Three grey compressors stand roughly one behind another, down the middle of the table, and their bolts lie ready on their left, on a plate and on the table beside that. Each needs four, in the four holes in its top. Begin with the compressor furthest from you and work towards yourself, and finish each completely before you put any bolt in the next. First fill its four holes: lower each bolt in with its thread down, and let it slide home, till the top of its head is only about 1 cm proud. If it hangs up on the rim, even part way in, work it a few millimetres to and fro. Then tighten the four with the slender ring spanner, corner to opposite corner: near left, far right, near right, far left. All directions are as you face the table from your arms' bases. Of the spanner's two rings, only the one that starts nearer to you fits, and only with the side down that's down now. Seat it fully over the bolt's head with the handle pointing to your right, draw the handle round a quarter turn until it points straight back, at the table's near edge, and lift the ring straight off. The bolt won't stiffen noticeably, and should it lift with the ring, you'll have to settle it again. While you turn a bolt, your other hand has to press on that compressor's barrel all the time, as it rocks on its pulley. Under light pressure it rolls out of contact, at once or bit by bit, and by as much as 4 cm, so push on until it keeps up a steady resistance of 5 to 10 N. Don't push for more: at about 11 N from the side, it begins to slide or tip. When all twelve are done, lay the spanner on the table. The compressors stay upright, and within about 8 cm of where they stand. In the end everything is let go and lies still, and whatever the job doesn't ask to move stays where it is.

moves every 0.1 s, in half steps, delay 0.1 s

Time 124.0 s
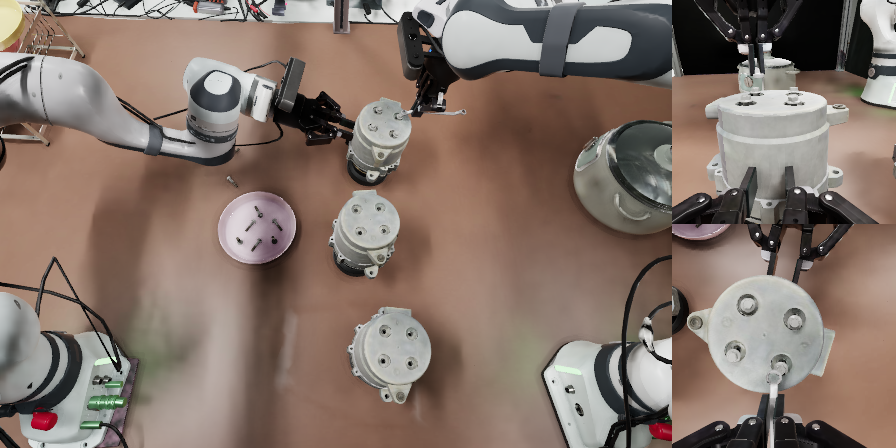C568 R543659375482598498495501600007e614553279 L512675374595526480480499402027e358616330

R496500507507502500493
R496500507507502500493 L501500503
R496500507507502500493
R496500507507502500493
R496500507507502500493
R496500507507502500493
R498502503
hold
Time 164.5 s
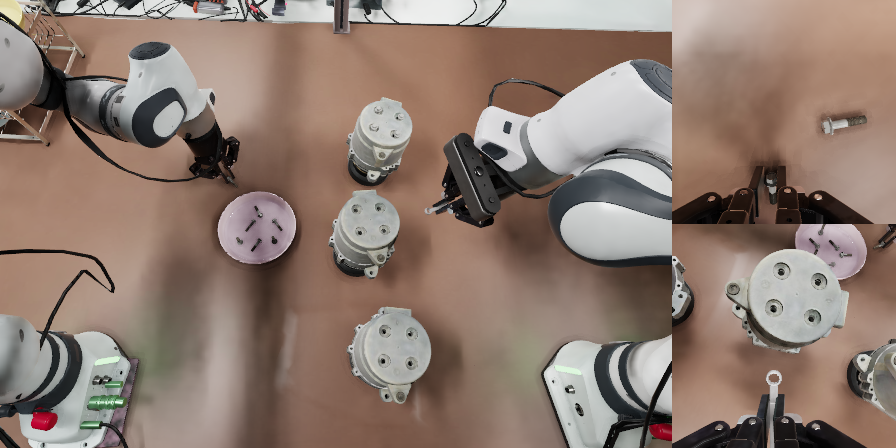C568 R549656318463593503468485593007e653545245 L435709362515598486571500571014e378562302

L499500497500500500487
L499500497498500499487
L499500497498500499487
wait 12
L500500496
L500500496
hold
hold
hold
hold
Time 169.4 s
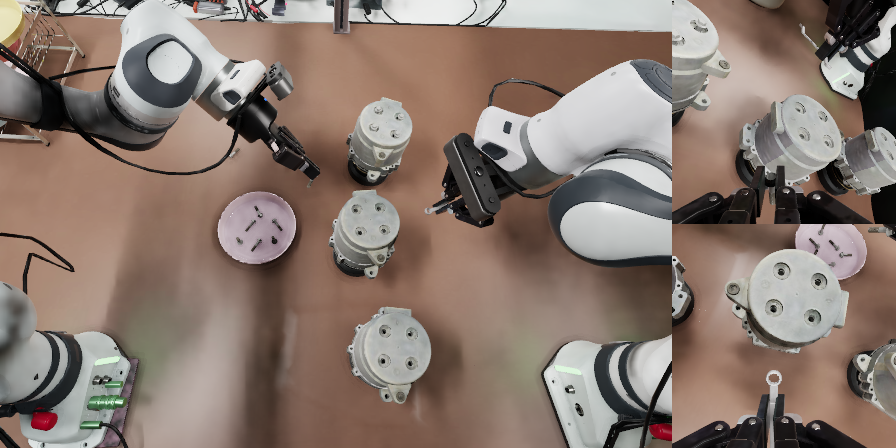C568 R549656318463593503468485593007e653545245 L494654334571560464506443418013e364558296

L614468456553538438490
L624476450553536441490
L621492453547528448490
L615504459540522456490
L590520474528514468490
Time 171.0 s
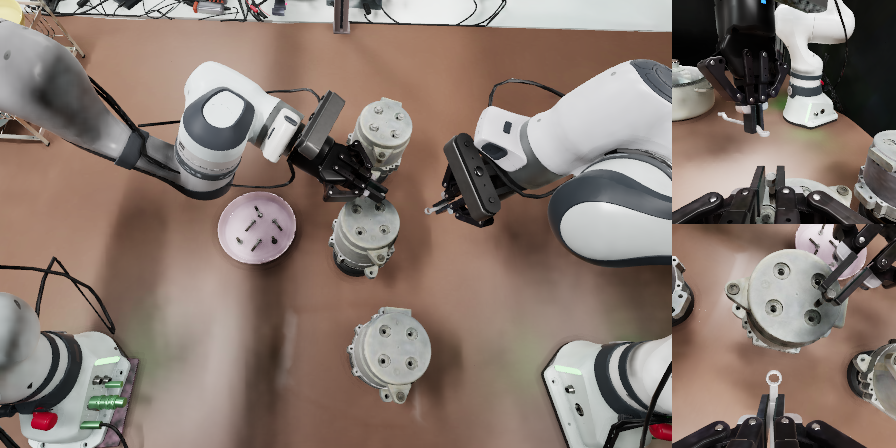C568 R549656318463593503468485593007e653545245 L523650321585534460460491409013e363586321

L510522506505498508490
L510522506505496508490
L510522506505496508490
L510522506505496508490
L510522506505496508490
L510522506505496508490
L510520503505498508490
L508514502503498506490
L505508503
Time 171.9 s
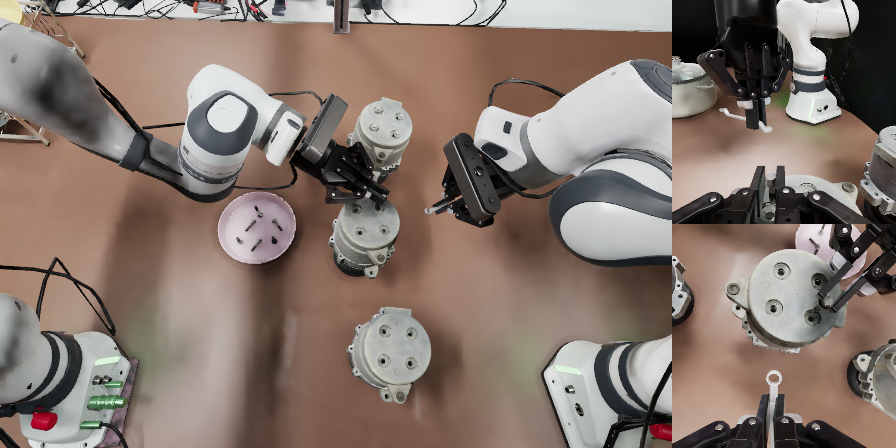C568 R549656318463593503468485593007e653545245 L524652321585536461461492408013e364586322

L500504504
L497502505
L497502505
L497502505
L496504502
L496504502
L496504502
L496504502
L496504502
L496502502
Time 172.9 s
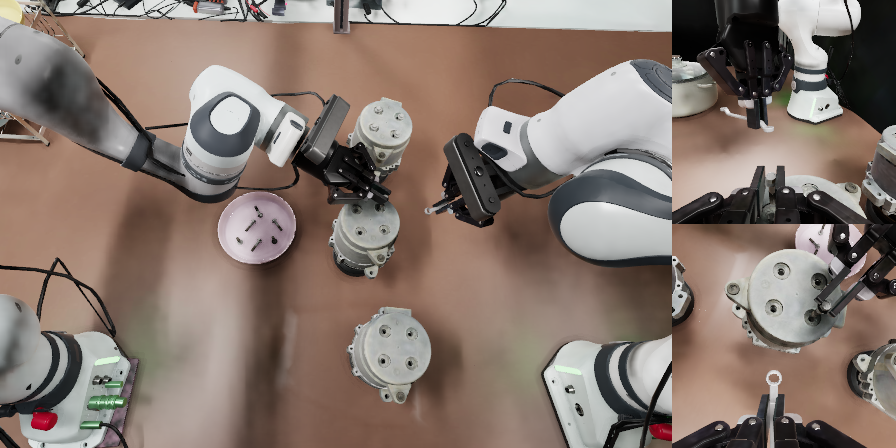C568 R549656318463593503468485593007e653545245 L525652322585537462462493408013e365587322

L496502502
hold
hold
L498504503
L497504505
L497510505
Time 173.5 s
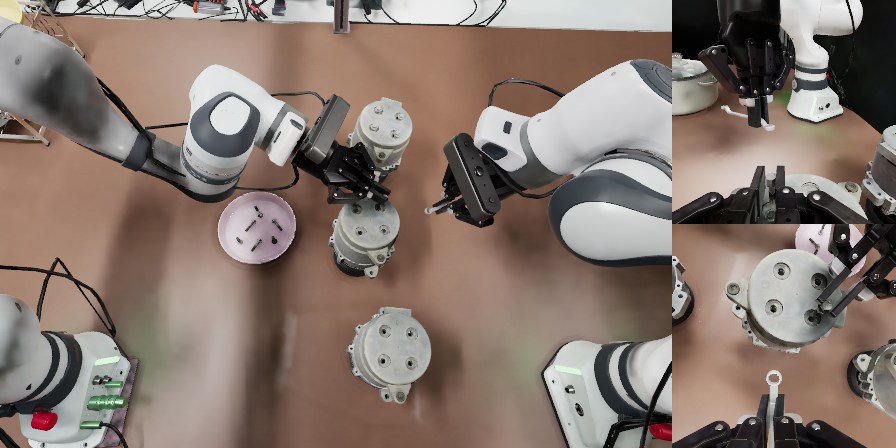C568 R549656318463593503468485593007e653545245 L524653322585537462462492408013e365586322

L496514502
L498514499
L499514497
L500512496
L501512494
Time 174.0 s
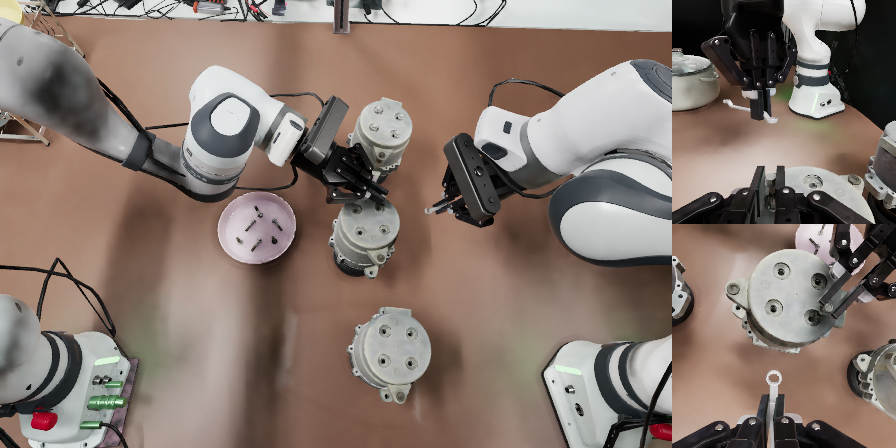C568 R549656318463593503468485593007e653545245 L524655323584538462463492408013e365587322

L500512496
L501514494
L501516494
L500518493
L500522493
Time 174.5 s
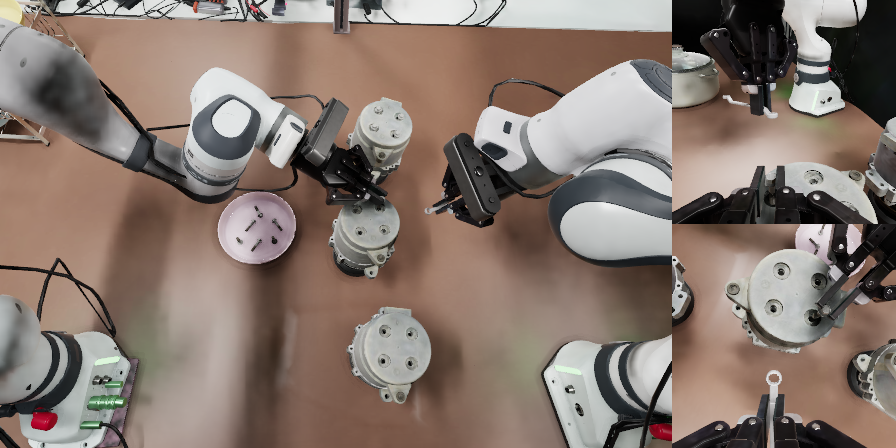C568 R549656318463593503468485593007e653545245 L524656323584539462463491408013e366587322

L500526493
L500526493
L500526493
L500526493
L500526493
L500526493
L500526493
L500526493
L500526493
L500526493
L500526493
L504514489
L511504486
L513504487
L512504491
L504504489
L497502489
L497502494
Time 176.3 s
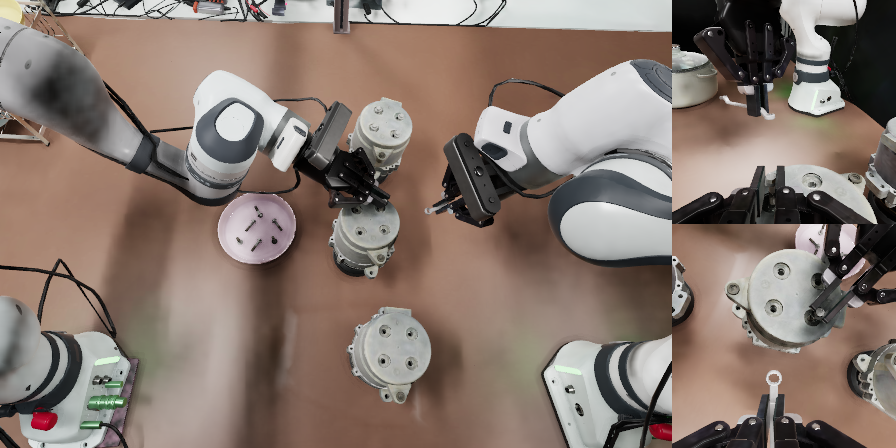C568 R549656318463593503468485593007e653545245 L525656322584539462462492408013e367587322

L497506498
L494510499
L492514502
L493514500
L495512497
L496510495
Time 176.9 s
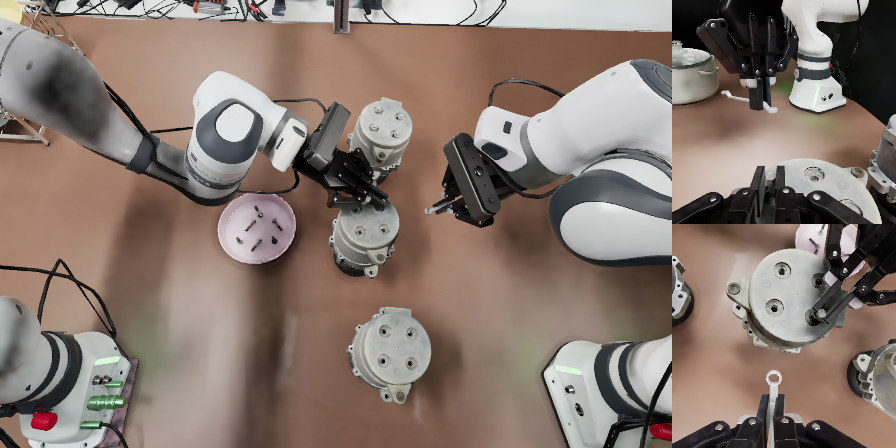C568 R549656318463593503468485593007e653545245 L524658323584540463463492407013e367587322

L497508494499502495490
L498506492499502495490
L498506492499502495490
L498504492499502495490
L498504492499502495490
L498504492499502495490
L498504492499502495490
L498504492499502495490
L500502493500502493490
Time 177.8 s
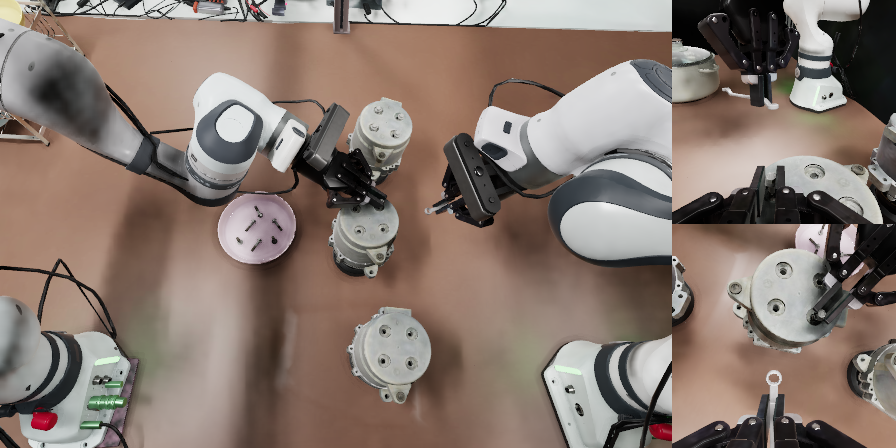C568 R549656318463593503468485593007e653545245 L524659323584540463463491407013e366588323

L499500495
L498498496
L498496499
L497494498
L497494498
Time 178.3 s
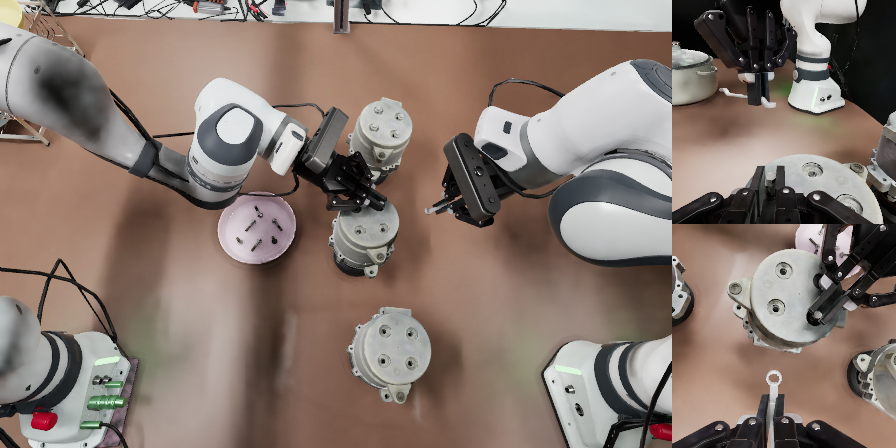C568 R549656318463593503468485593007e653545245 L524660322584538462462491408013e366591324

L497494498
L497494498
L497494498
L498494499
L498492499
L498492499
L498492499
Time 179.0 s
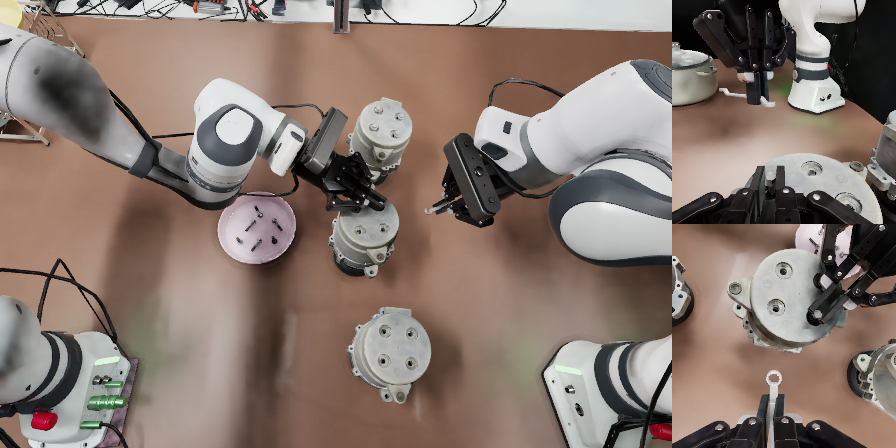C568 R549656318463593503468485593007e653545245 L524660322585538462462492408013e366591324

L498492499
L498494499
L498494499
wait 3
L501498498500502500528
L501500498499502502528
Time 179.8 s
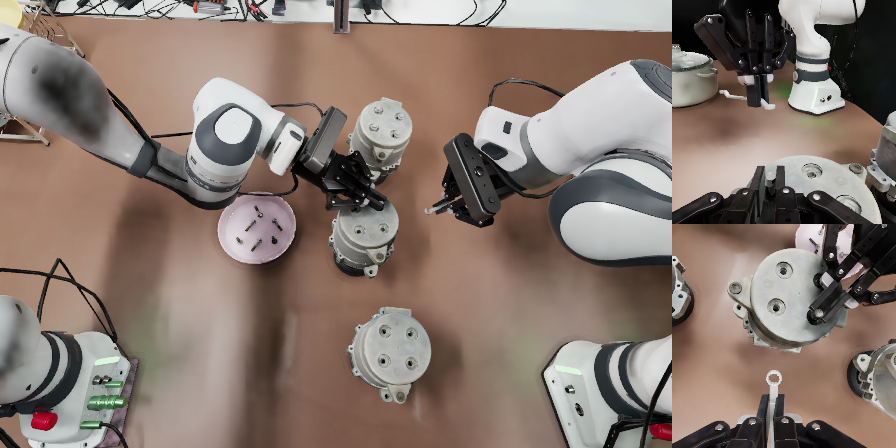C568 R549656318463593503468485593007e653545245 L524659322585537462462492408013e365591324

L501500498499502502528
L501500498499500502519
L501500498499500502511
hold
hold
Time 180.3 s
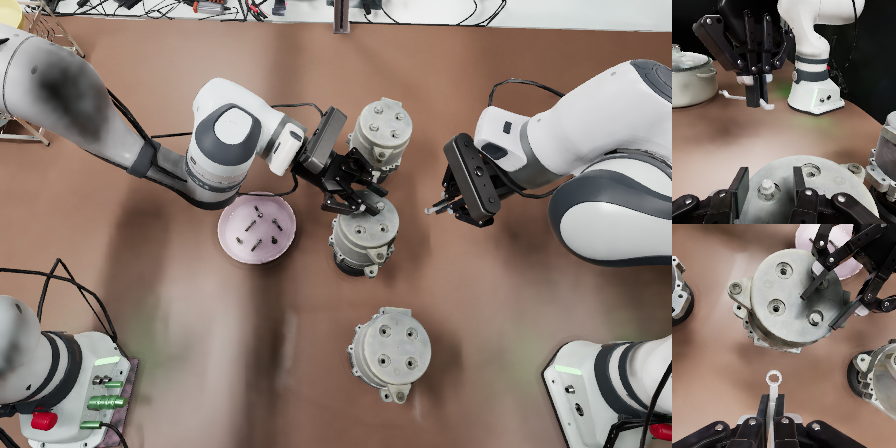C568 R549656318463593503468485593007e653545245 L524659322585537462462492408041e365591324

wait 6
L495492504
L491486507
L471470513498500508500
L453458521494500515500
L413458525484498535500
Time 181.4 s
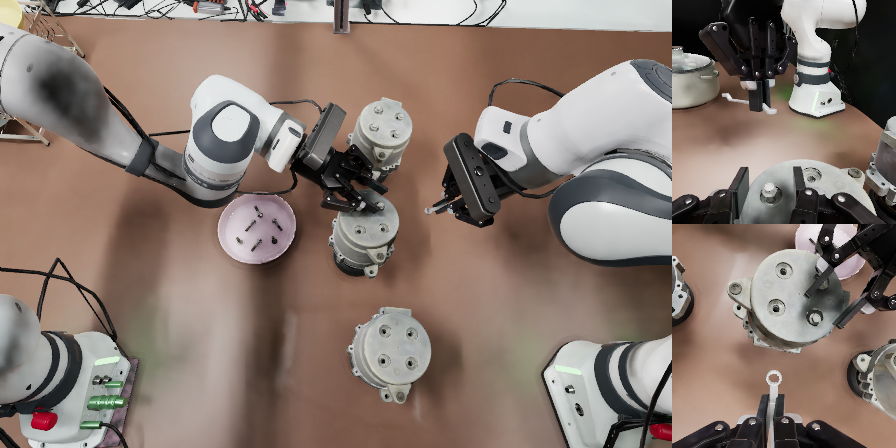C568 R549656318463593503468485593007e653545245 L523657323585537462463491408041e364588322

L381468529477496554500
L361496527475492571500
L355524521475490583500
L360550513477484591500
L369564509479480595500
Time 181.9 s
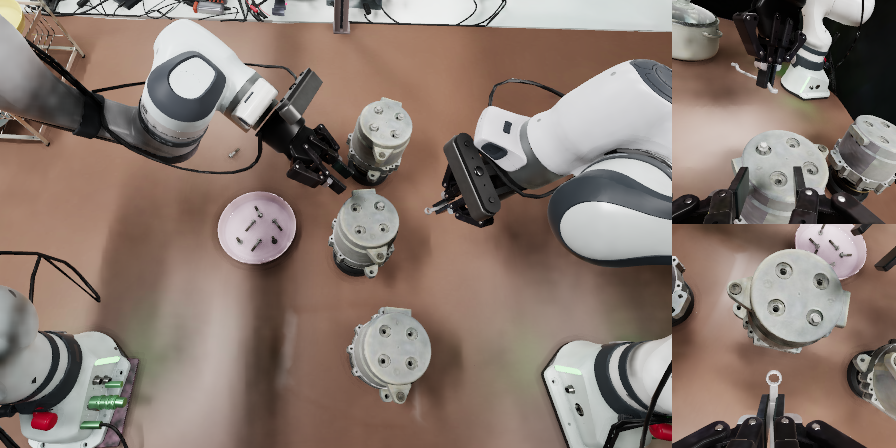C568 R549656318463593503468485593007e653545245 L504651328574552456473464411041e360570308

L378570510484476595500
L384566511485474593500
L392564511488470591500
L397560509492468588500
L400562508496466586500
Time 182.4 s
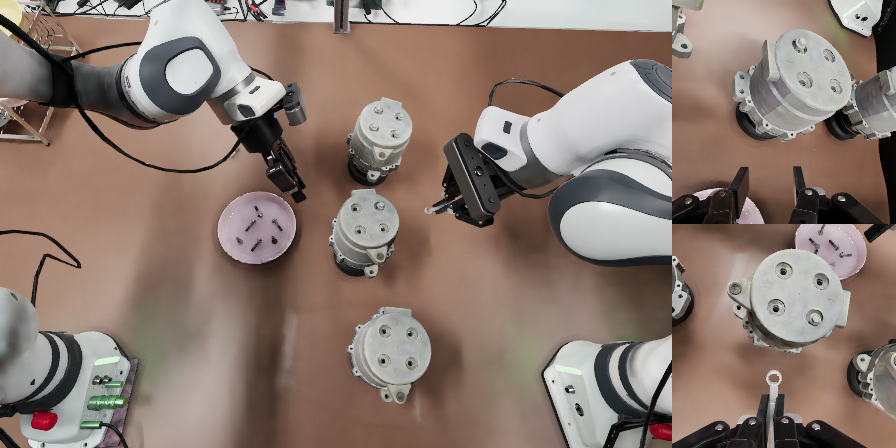C568 R549656318463593503468485593007e653545245 L484664328543579456513446417041e372555292

L402562505500464583500
L403568503502462580500
L405574500504462579500
L406586498506460576500
L410596496510462573500
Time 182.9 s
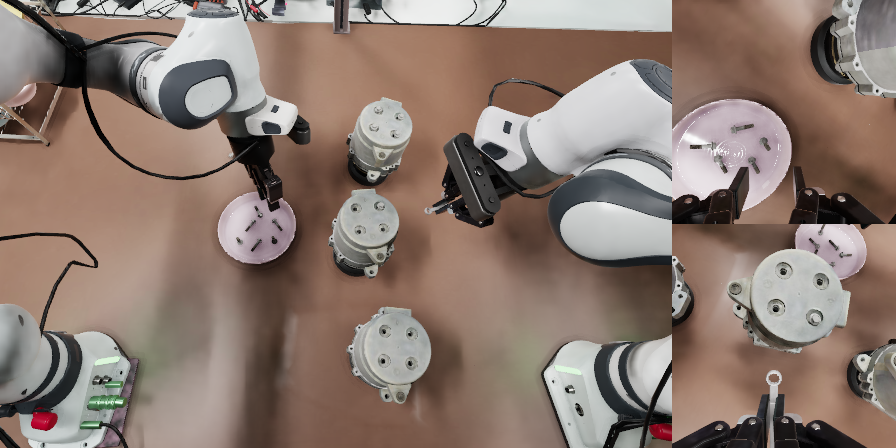C568 R549656318463593503468485593007e653545245 L466678329508593464558467426041e382553288

L425600493508466561500
L437606489507472551500
L457594486502482536500
L469584486499488525500
L483564490496494514500
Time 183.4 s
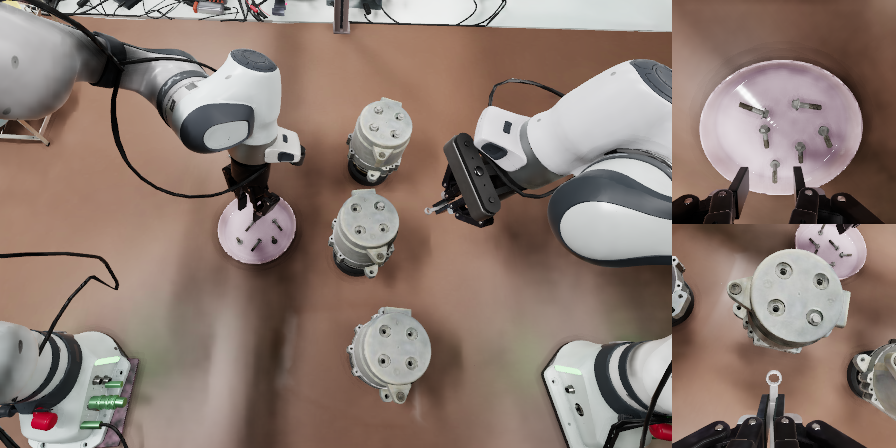C568 R549656318463593503468485593007e653545245 L454692330482594472579497439041e388557292

L491550495496500507500
L499536497
L501530498
L504526498
L505526496
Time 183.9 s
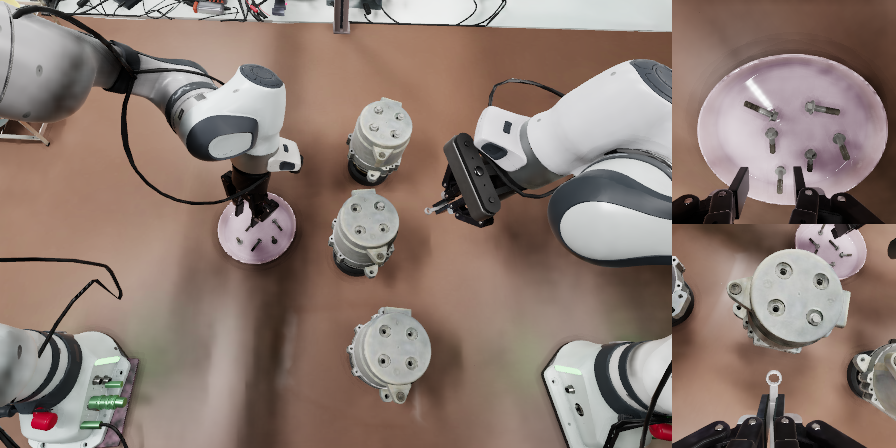C568 R549656318463593503468485593007e653545245 L452697329478593471581501442041e389559296

L505524496496504500500
L505524496496504500500
L505524496496504500500
L505524496494504499500
L503524495494504499500
L503524495494504499500
L503524495494504499500
L503522495494504499500
L503522495496506500500
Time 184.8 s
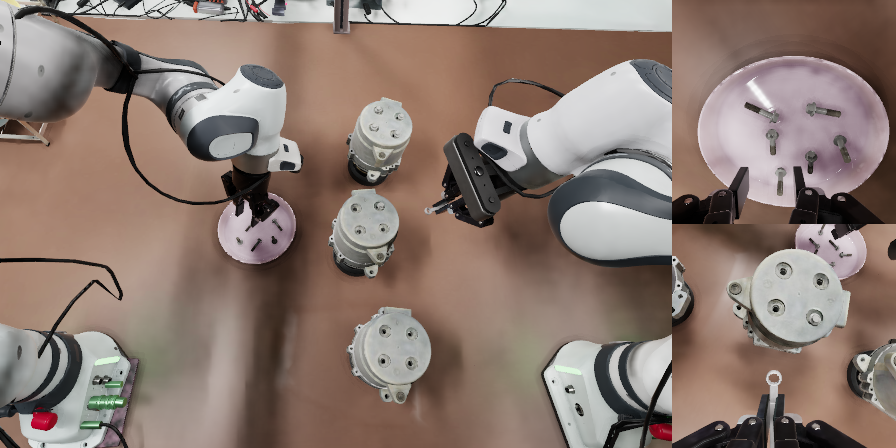C568 R549656318463593503468485593007e653545245 L452698329478593471581502442041e389559296

L503520495496506500500
L505518496497506498500
L504514498
L503514499
L501514498
L501514498
L501514498
L502514497
L502514497
L502512497
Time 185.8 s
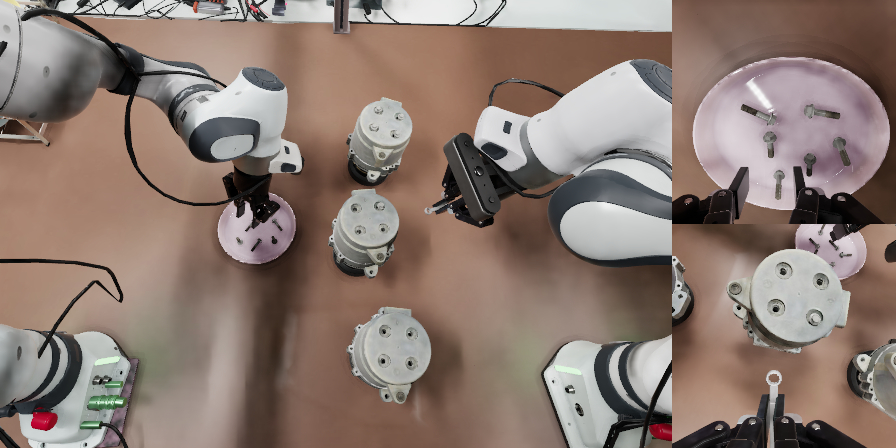C568 R549656318463593503468485593007e653545245 L452699329478593471581501442041e390560297

L501510498
L501508498
L500508500
L502506501
hold
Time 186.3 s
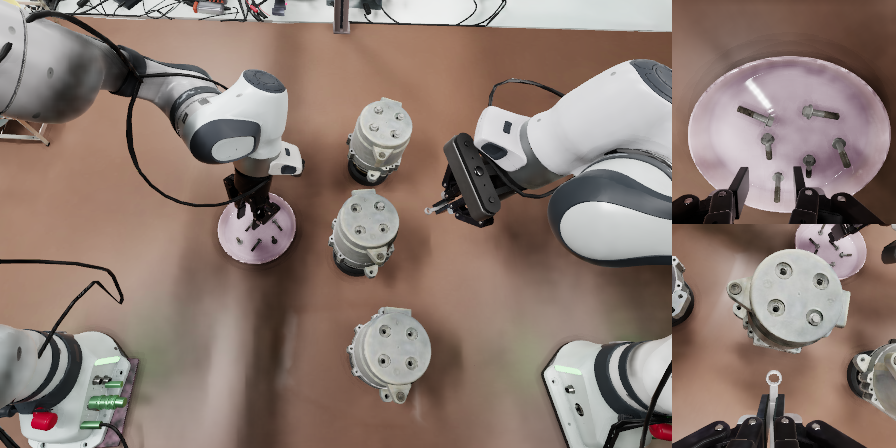C568 R549656318463593503468485593007e653545245 L452700328478593470580500441041e390561298

hold
hold
hold
hold
L500504504500500500486
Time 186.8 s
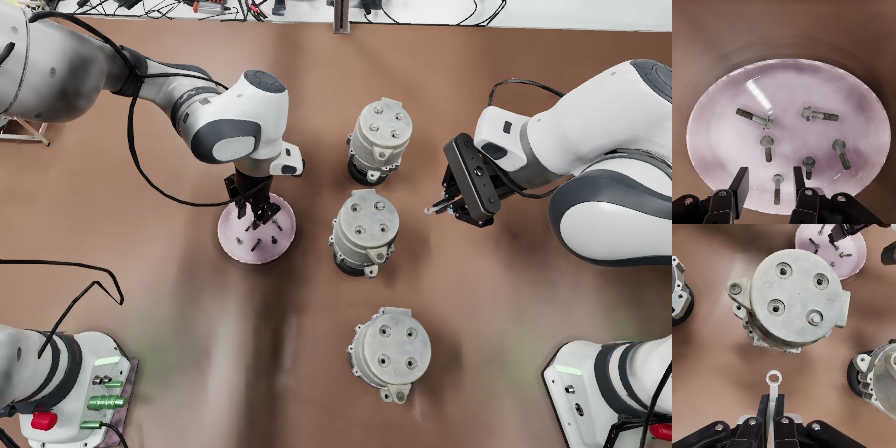C568 R549656318463593503468485593007e653545245 L452701329478593470580500440041e390561298

L501508510500500500486
L503524515500500500489
L505538519
L505542515
L507540509
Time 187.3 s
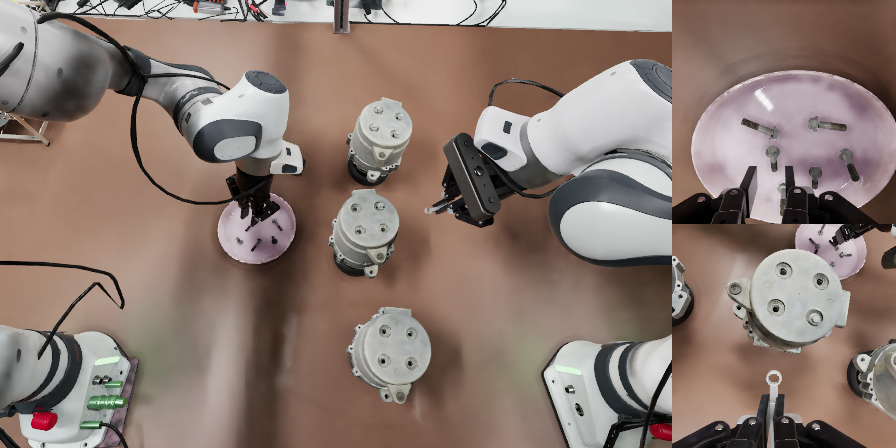C568 R549656318463593503468485593007e653545245 L452703331477593471579500439027e391563300

L505528503
L506518501
L504508500
L504502500
hold
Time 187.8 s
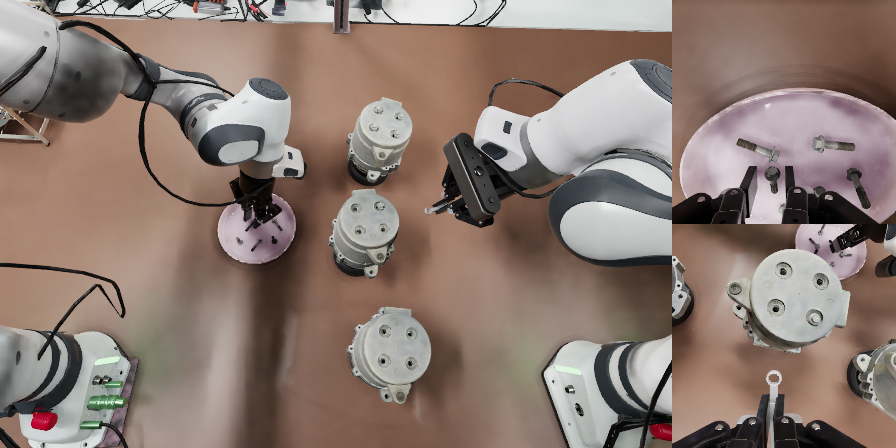C568 R549656318463593503468485593007e653545245 L453708332478593470579499439027e392566304

hold
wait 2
L500500500501496503472
L500500500501498503472
L500500500500498500475
L500500500500500500485
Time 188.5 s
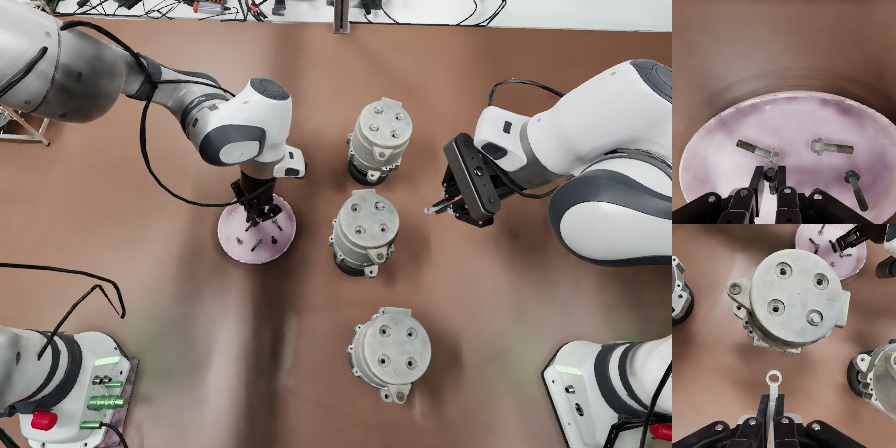C568 R549656318463593503468485593007e653545245 L453708332478593470580500440014e392566304

L498500499500500500487
L498500499500500500487
L498500499500500500487
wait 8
L500488500
L500478500
L507446504497504494490
L514412508495508488490
L531370518490518473490
L539336525486528461490
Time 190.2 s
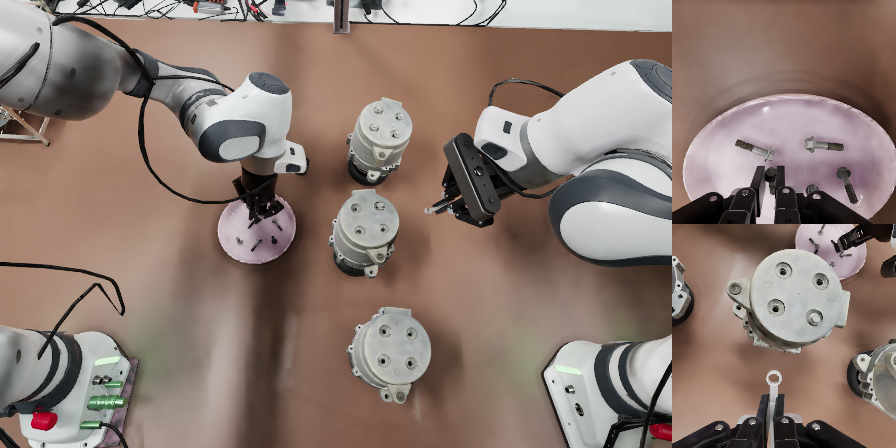C568 R549656318463593503468485593007e653545245 L456704333481594470579497439013e390565302

L549326531486536450490
L555326532485542443490
L564340529488546437490
L573352522488548433490
L581362515492550430490
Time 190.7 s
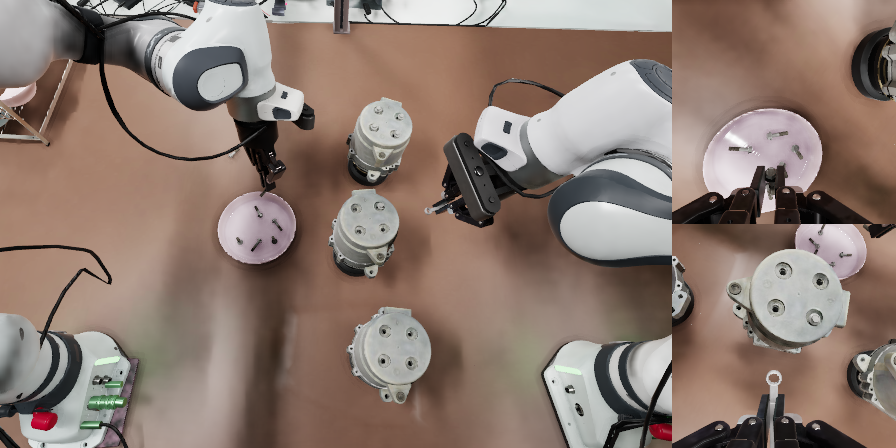C568 R549656318463593503468485593007e653545245 L468676341506594467558470425013e383557294

L587366510496550428490
L595372493501550427490
L602376481505548424490
L607396452512546424490
L611414430516542421490
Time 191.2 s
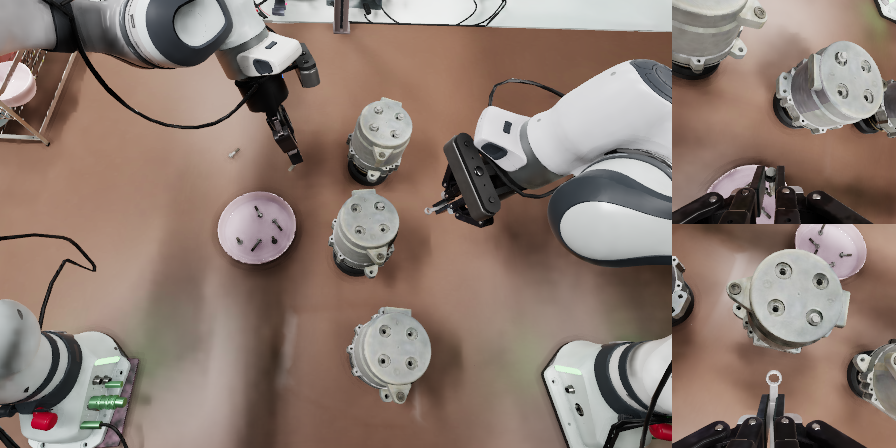C568 R549656318463593503468485593007e653545245 L485654343536585462516454413013e378555292

L608444403522538423490
L602472386526534425490
L605496381529528431490
L608510383530526434490
L607518401525520443490
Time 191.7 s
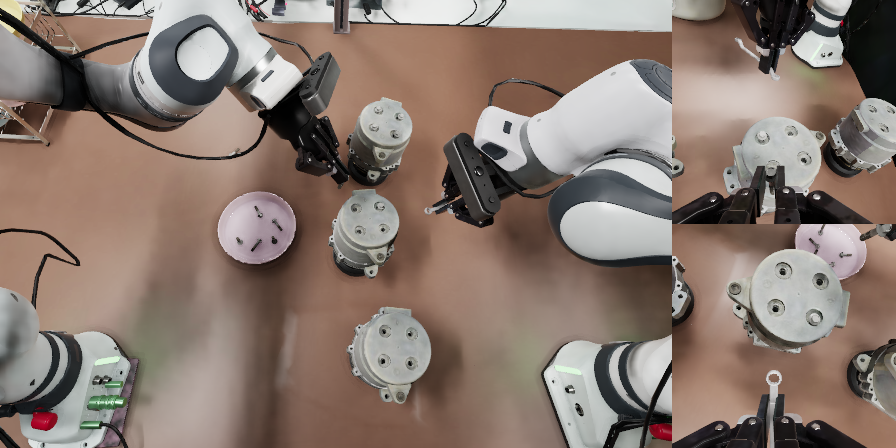C568 R549656318463593503468485593007e653545245 L507645325563568463476471407013e374554290

L603522419518516450490
L583524446509510461490
L561524467504508470490
L538522487501504479490
L524518498498502487490
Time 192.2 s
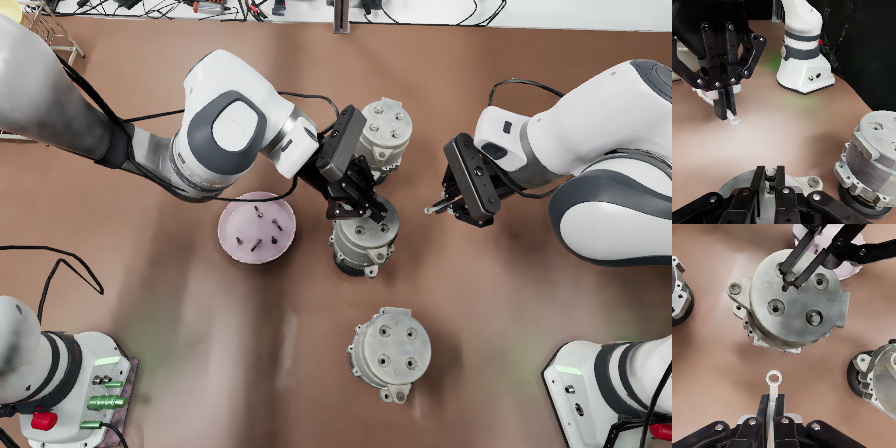C568 R549656318463593503468485593007e653545245 L522651312574556464463490408013e375563303

L514510504498500492490
L511504504
L511498504
L511496504
L511496504
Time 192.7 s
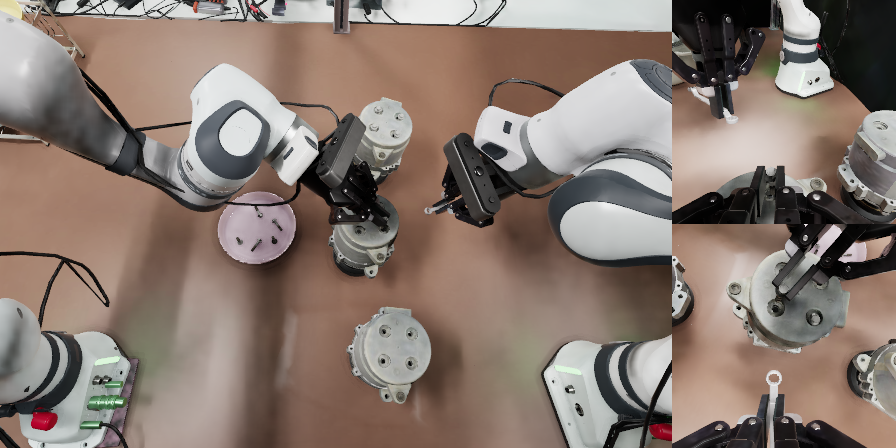C568 R549656318463593503468485593007e653545245 L524654311576553463462489408013e375567308

L511496504
L509494505
L509494505
L509494505
L509494505
L509494505
L509494505
L509494505
L509494505
L505496503
L503498502
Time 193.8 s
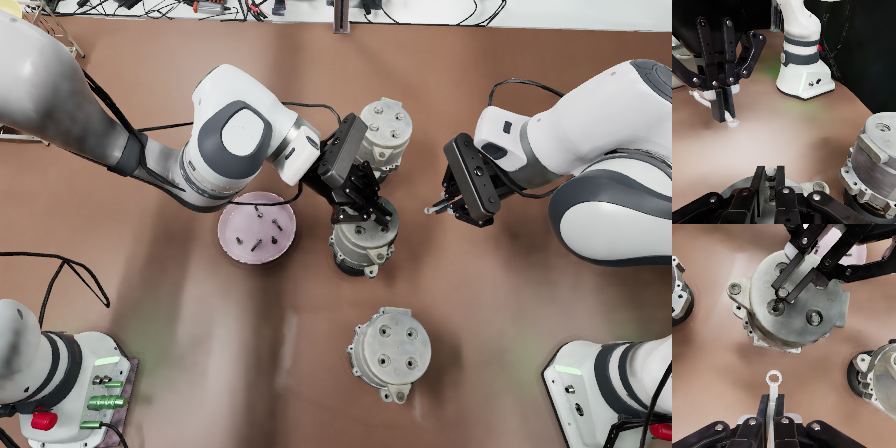C568 R549656318463593503468485593007e653545245 L525653311576553463462491408013e375568308

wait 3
L500502500
L500504500
L500508500
L499510497
L499512497
L499512497
